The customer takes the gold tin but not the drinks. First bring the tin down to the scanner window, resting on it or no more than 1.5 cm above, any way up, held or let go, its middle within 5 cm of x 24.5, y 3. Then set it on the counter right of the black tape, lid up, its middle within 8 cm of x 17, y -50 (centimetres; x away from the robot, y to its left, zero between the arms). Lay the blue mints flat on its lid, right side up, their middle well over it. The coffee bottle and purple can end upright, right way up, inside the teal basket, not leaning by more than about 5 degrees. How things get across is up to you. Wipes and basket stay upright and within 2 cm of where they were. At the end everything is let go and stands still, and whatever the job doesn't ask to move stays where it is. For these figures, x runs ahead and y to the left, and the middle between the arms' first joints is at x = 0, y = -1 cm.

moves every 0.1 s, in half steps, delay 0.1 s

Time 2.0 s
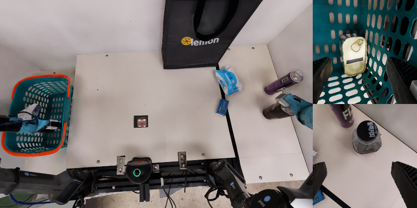C573 R626630283537586535567501426093 L379684274544590504589456512077

R510500499 L498500506
R510500499 L500500506
R510500499 L500500506
R508500499 L500500506
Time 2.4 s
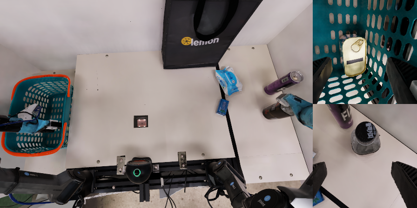C573 R626629283538586535567501426093 L379684274544590505589456512077

R504500498
hold
hold
hold
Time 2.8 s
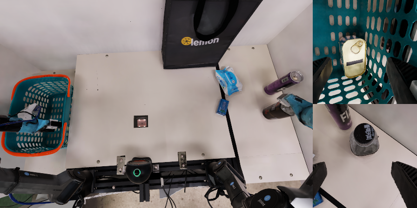C573 R627629283538586535567500426093 L379684274544590505589455512077

hold
L499518512502500498500
L499536522504500498500
L498558536508502499500
L497570544510502499500
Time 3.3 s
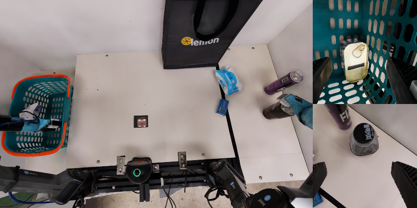C573 R627630283538586535567500426093 L378688276545589507588454512077

L499568542510504499500
L501564538510504499500
L504554526508502501500
L507546519
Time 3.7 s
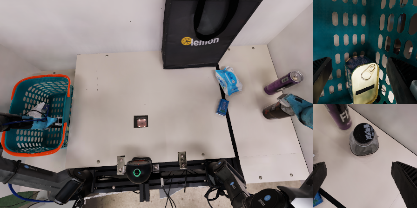C573 R627630283538586535567500426093 L378700282546588511588453509077

L507534511
L510526505
L513514487
L514508471
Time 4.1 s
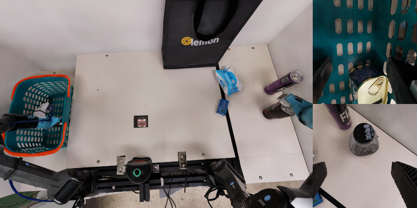C573 R627630283538586535567500426093 L378705284545588513588454508077

L517504461
L515498461
L514496469
L514496473
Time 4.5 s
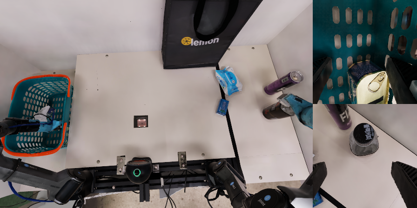C573 R627630283538586535567500426093 L379706279545588513588454508077

L504498476495502508500
L493498480495502520500
L479498479492500536500
L467500480491500547500
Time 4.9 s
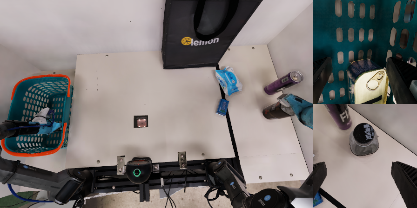C573 R627630283538586535567500426093 L378706278540591513591459510077

L461502481490500551500
L459504481493500550500
L463504481493500544500
L469500484496500536500
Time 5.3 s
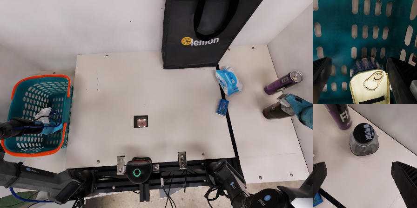C573 R627630283538586535567500426093 L373706276516598509598483512077

L479498491496500526500
L486498493497500520500
L496474496499500512500
L504450496500502506500
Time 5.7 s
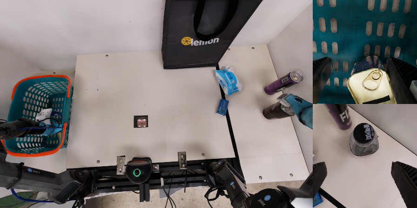C573 R627630283538586535567500426093 L369706274502600507599497513077

L506424496
L508410495
L507422492
L500434494
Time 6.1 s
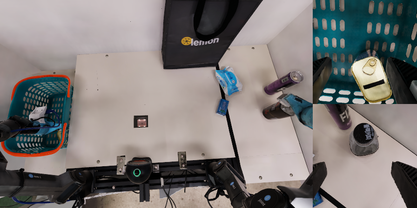C573 R627630283538586535567500426093 L369695274500600508599499512077

L498460494
L498478494
L500490496
L500494496
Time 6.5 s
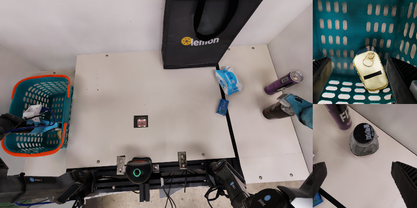C573 R627630283538586535567500426093 L369689274501600508599498512077

L498494498
L498494498
L500496498
hold
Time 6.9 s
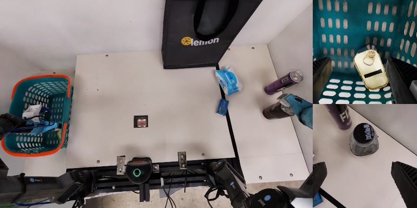C573 R627630283538586535567500426093 L369688274500600507599499512077

hold
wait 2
R510516507 L504508494496492496500
R521532511 L509516489493484489500
R535554518500502500500 L513528479487472481500
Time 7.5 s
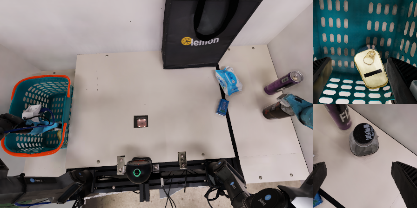C573 R628631283538586535567500425093 L369688274500600507599499514077

R542568525 L520540473486464475500
R544570529500502498500 L522546471486460473500
R544568529 L524548474488460473500
R538558527 L523550480490464475495
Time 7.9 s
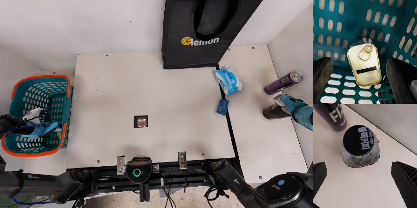C573 R634642287538586533566500424093 L371694269511599500594489531077

R534552524 L523552484492466475495
R527542520 L521552489495474482500
R523536518 L518550495497482486500
R517524513 L512542501499490492500
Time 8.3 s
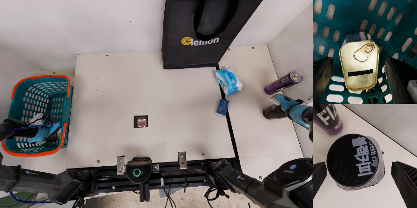C573 R639652290539586533565500424093 L375701266523597498586481547072

R513518509 L508534505500494496500
R508508505 L502522506
R504504502 L500514506
R502500502500500500460 L500508506502498500460
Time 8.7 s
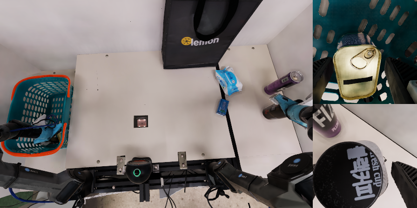C573 R641655292539586533565500424093 L376705266525597498584479550072

R502500500500500500460 L500508504502498500460
R502500500500500500460 L500508504502498500460
R502498500500500500460 L502506504500500500460
R500498500502500500460 L502506502500500500460
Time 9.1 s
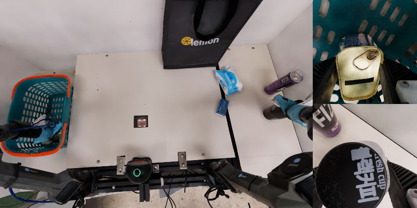C573 R641655292539586533565500424067 L376706266525597498584479550054

R500498500500500500460 L502506500500500500460
R500478500 L500484504
R500458502 L495462510
R498432502 L493436516
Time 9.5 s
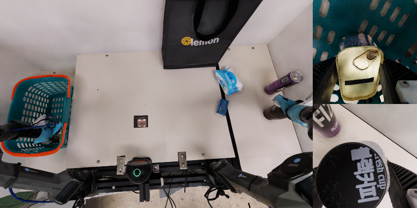C573 R641654291538586533565500424067 L376705266525597498584479550054

R498412502 L491412519
R498418500 L493412516
R496432498 L495424508
R496458498 L500450500
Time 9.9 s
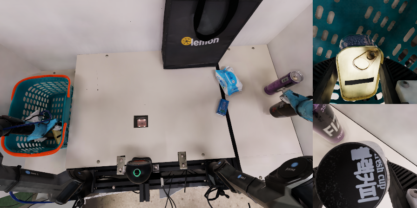C573 R641644292538586533565500424067 L374696270525597500583479551054

R496476498 L502466496
R496484498 L502476494
R498486498 L500478496
R498484500 L500478496
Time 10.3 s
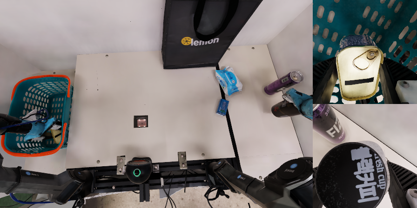C573 R641641292538587533565500424067 L374694270526597499583478551054

R498484500 L500478496
R498486500 L500482496
R500492500 L500490498
hold
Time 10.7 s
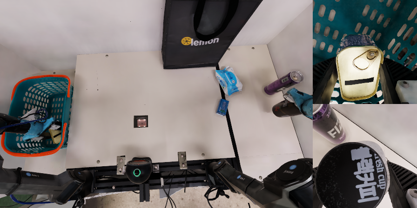C573 R641640292539586533565500424067 L374691270525597498584479550054

hold
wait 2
R478498499500494500490 L496472506
R454496499500486500490 L493444512
R416496498500474500490 L489398519504500504490
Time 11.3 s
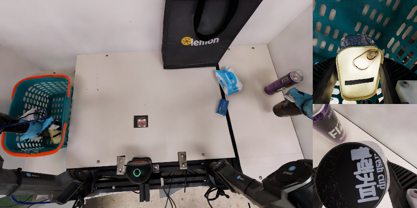C573 R640638291540585534566499425067 L373687271525597498584479550054

R384500498498464502490 L488368523507498509490
R358502502498456504490 L496346528521500521490
R345502506498452504490 L504336532532500532490
R341502509498450504490 L536344535538504535490
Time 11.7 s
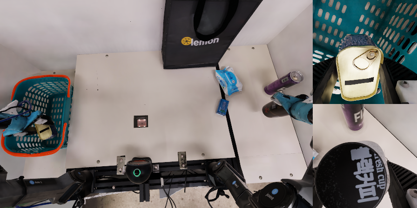C573 R623636291533585541579499438067 L371667275516598506586483549054

R341500511500450504490 L564354536538506533490
R341502515498450504490 L608388531535508518490
R342504519498450504490 L638418527530510508490
R344506525498452504490 L661454523522512494490
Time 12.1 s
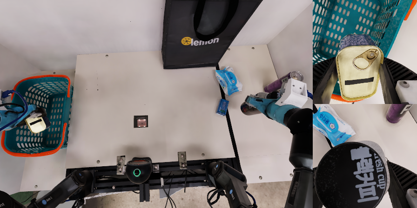C573 R594634294518585550594499467067 L386641280499596527591490540054

R348508528498456504490 L669478521515512485490
R353512532496458502490 L673500518506512476490
R355512536496458502490 L675512514498512472490
R359514547496458500490 L676524510488510471490
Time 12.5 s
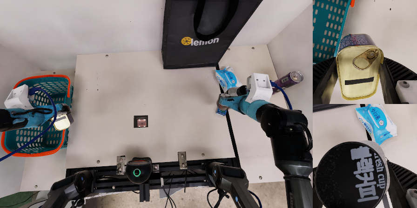C573 R568634299503585552600500493067 L415639282511595530593480531054

R360516557498458500490 L676530508480510473490
R363518565500460500490 L674538508473508478490
R363520569502460500490 L674544510467508482490
R371526567504462500490 L671546514469506490490
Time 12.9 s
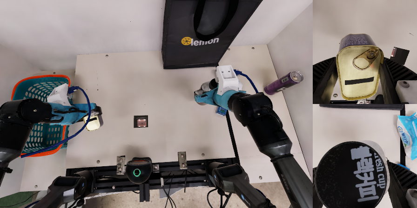C573 R549636306493586550599500514067 L440643282522596516593474527054

R377532564504464500490 L667548513470506494490
R394540559502468500490 L654556512472504500490
R404546552502470500490 L640562511476504502490
R423556539502476502490 L612568510484502503490
